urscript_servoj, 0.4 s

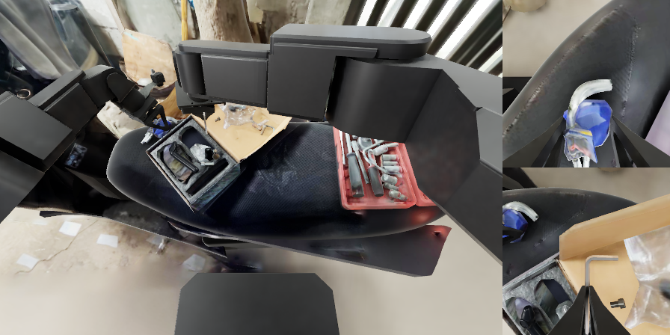R joints -70 -11 92 -57 -92 -56 59, 613 143 91, 16 10 -98, 21 -98 -7, 4. L joints 50 -32 -48 42 64 -36 -70, 652 289 10, 4 -35 -94, -56 -79 26, 46. Torso joints 80. Base. Camera 219 27 512, 50 0 -87, 0 -100 1
servoj([-1.2256, -0.1962, 1.5990, -1.0015, -1.6053, -0.9744, 1.0273]) # right
rq_move(245) # right
servoj([0.8641, -0.5537, -0.8306, 0.7324, 1.1143, -0.6221, -1.2290]) # left
rq_move(139) # left
set_torso([0.080])
set_base([0.000, 0.000, 0.0000])

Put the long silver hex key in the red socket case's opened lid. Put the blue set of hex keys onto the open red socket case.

rq_move(255) # right
servoj([0.8639, -0.5500, -0.8298, 0.7342, 1.1144, -0.6154, -1.2295]) # left
rq_move(154) # left
set_base([0.000, 0.000, -0.0003])
